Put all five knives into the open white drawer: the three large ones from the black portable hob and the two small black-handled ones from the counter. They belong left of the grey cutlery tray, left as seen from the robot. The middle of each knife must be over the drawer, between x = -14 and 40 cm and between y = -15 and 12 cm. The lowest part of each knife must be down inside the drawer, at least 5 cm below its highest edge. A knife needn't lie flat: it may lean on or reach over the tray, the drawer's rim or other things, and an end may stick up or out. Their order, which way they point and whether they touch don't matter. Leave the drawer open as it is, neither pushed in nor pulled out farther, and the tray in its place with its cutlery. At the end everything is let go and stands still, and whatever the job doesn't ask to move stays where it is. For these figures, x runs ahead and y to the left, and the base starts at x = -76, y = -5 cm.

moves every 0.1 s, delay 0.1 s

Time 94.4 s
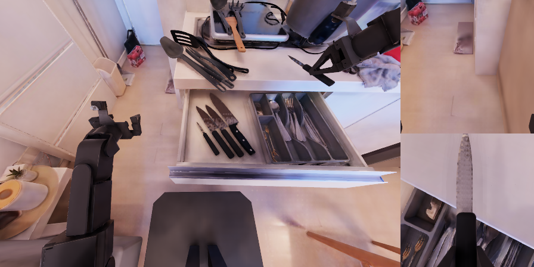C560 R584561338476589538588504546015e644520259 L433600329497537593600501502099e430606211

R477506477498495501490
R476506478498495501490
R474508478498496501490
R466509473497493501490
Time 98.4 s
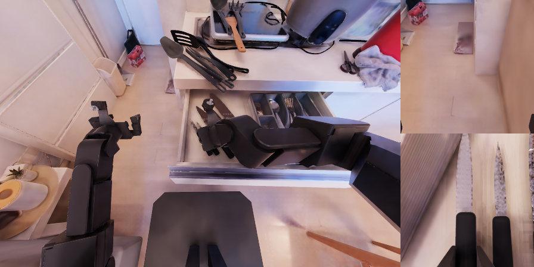C560 R505603305458585530586528542015e594570296 L433600329497537593600501502099e430606211

R495511500499501500514
R495508499499501500510
R495507499499501500508
R495507499
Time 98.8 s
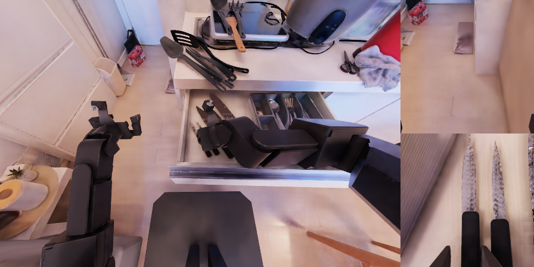C560 R505604305458585530586528542024e594571296 L433600329497537593600501502099e430606211

R495507498
R495507499
R496505499
R498503500
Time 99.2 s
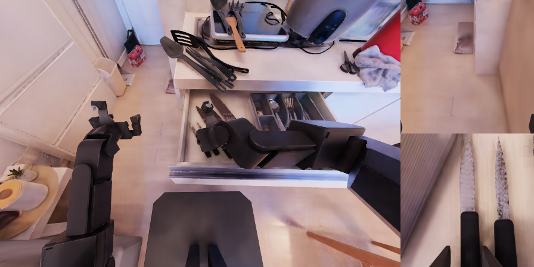C560 R504605305458586530587528541024e593572295 L433600329497537593600501502099e430606211

hold
hold
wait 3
R503485496500499500500
R506469492
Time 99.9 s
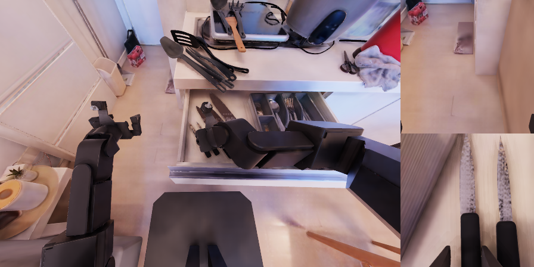C560 R505606305460587529588528539024e592570297 L433600329497537593600501502099e430606211

R504446493502491501500
R500431492504484503500
R510431497504487501500e513450520
R519435500504490500500
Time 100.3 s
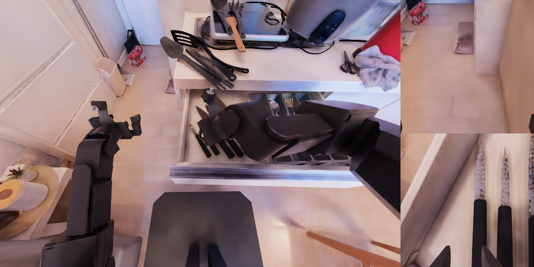C560 R506586302457588522582528550024e594557303 L433600329497537593600501502099e430606211

R532442507507495499500
R543446510508499497500
R547451509507501495500e546439489
R547451509508502495500e547440481
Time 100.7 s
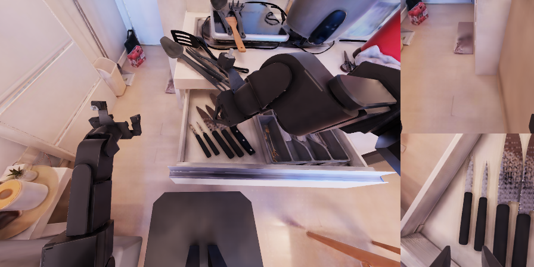C560 R517569305459588524581523554024e603541304 L433600329497537593600501502099e430606211

R547449512510502496500
R547454509508502496500
R540463507506503497500e540462466
R532469507506503497500e531463469
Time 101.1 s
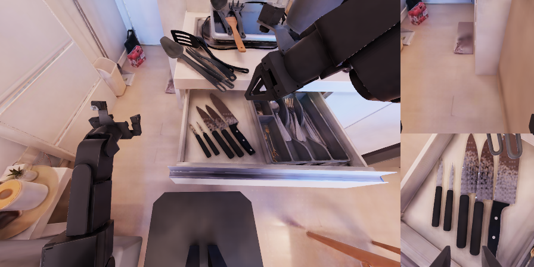C560 R535551309466589531583514553024e620523295 L433600329497537593600501502099e430606211

R519480506506502498500
R509492501
R503498497
R503499497
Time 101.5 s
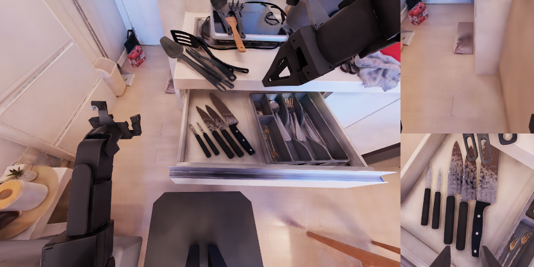C560 R538546310467588536584509553024e625516290 L433600329497537593600501502099e430606211

R503499497
R503499497
R503499499
R503499500
R502499500
hold
